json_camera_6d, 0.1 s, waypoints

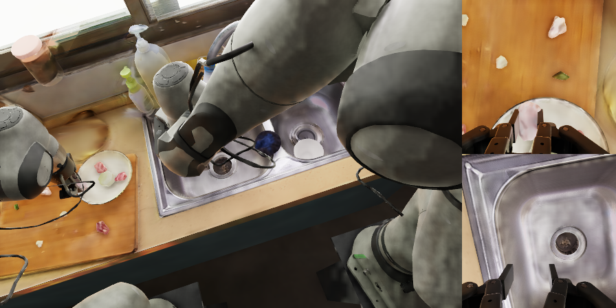R -77 15 822, 8 46 88, -13 -87 47, 47. L -457 94 837, -10 46 88, -26 -87 42, 24. Camera 807, -12 -44 -89
{"right": {"position": [-0.077, 0.015, 0.822], "rotation": [-0.988, 0.156, 0.011, -0.133, -0.875, 0.466], "gripper": 0.047}, "left": {"position": [-0.457, 0.094, 0.837], "rotation": [-0.962, 0.186, -0.201, -0.257, -0.869, 0.423], "gripper": 0.024}}

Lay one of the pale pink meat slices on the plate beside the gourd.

{"right": {"position": [0.019, -0.007, 0.819], "rotation": [-0.993, 0.115, 0.023, -0.092, -0.884, 0.459], "gripper": 0.046}, "left": {"position": [-0.451, 0.067, 0.854], "rotation": [-0.984, 0.005, -0.178, -0.087, -0.885, 0.457], "gripper": 0.000}}
